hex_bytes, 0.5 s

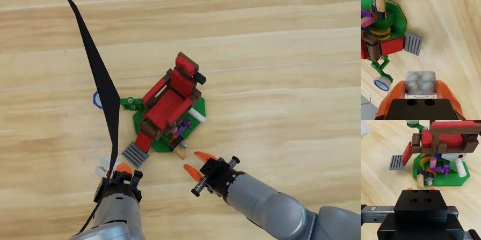R 25 667 117, -59 64 50, 65 1 76, 28. L -119 602 74, -19 85 49, -44 37 -82, 40. Camera 756, 0 95 30, 100 0 0

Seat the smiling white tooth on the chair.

800800800800800800B027AE6EE7338818E15D3BD9
